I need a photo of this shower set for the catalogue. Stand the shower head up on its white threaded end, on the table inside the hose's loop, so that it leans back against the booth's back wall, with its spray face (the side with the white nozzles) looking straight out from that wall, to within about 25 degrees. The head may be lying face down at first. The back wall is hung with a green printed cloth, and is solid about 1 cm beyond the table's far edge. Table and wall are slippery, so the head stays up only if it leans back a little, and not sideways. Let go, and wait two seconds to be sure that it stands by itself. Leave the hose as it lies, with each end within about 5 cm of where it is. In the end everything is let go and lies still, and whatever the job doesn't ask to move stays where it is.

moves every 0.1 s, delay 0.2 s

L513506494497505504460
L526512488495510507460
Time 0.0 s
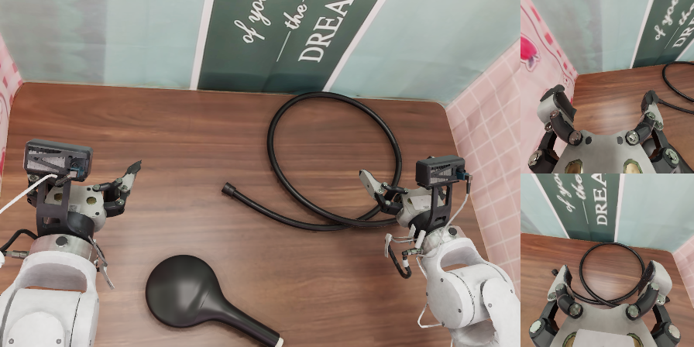C562 R599663335475525594597498526121e649650205 L477658322502525597600500498120e477652182

L526512488495510507461
L526513489494510507480
L530514488494512508492
L526511490496510507500
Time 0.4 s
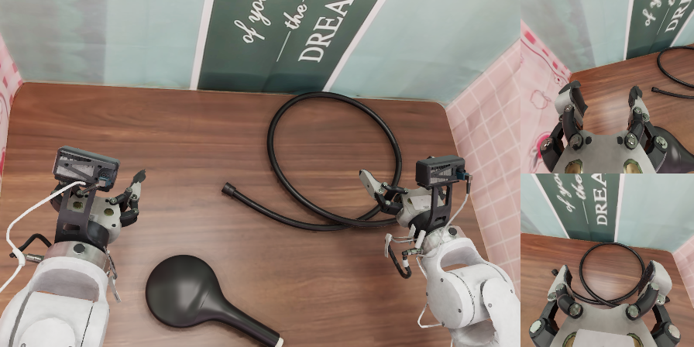C562 R599663335475525594597498526121e649650205 L487663318512533594598509485072e474651181

L526511491495510507500
L531514491494512509500
L526509494496510507500
L526510494496511507500
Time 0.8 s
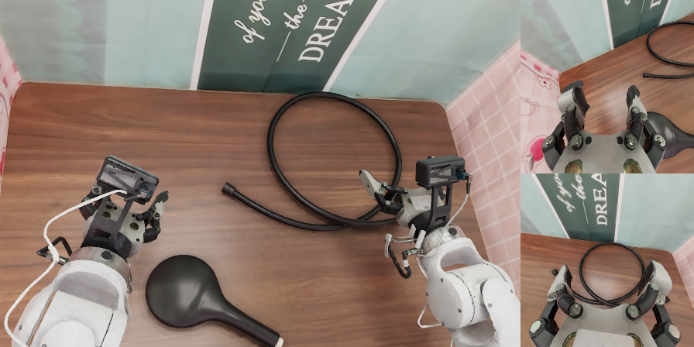C562 R599663335475525594597498526121e649650205 L498669315522543588593518468071e471650182

L530514493495513509500
L525511495496510507500
L525510495496510507500
L529514493495512509500
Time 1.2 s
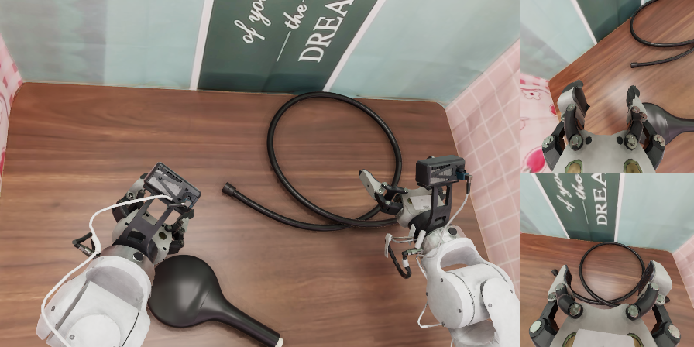C562 R599663335475525594597498526121e649650205 L509673313530551581585524454071e468651186

L523510495496510507500
L523510496496511507500
L528513494495513510500
L522509496497509507500
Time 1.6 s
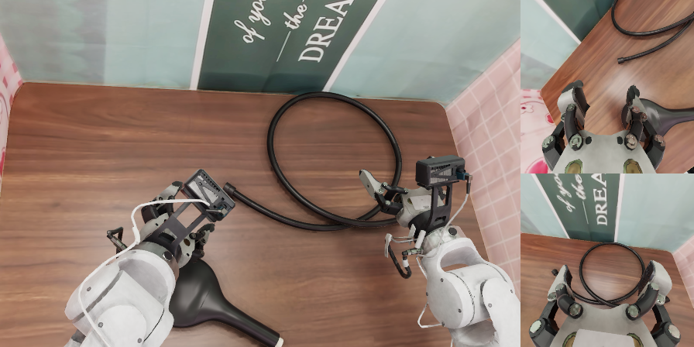C562 R599663335475525594597498526121e649650205 L518678311535560572575529440071e467652192

L522508496497510506500
L525513494494513510500
L531514492494516511500
L531512493495516511500
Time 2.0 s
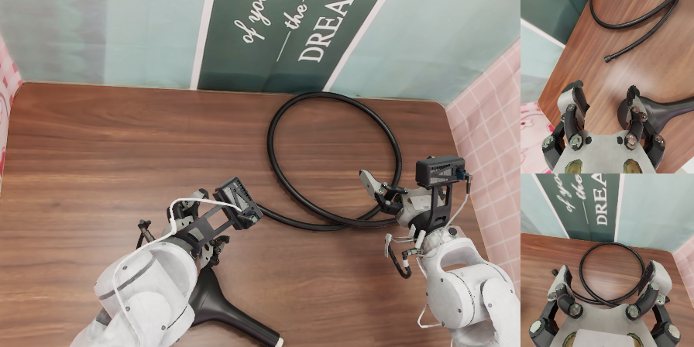C562 R599663335475525594597498526121e649650205 L527684308538570561560532426071e468653201

L527513491494516511500
L527511491494516511500
L523510490495515512500
L522510489495516511500
